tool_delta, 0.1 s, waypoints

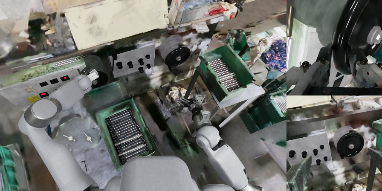R 233 917 505, -16 24 96, 99 0 17, 88. L -374 1110 713, -17 72 67, 50 65 -57, 24. Camera 1129, 0 89 45, 100 0 0

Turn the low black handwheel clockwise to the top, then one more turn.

L529508496499501522495
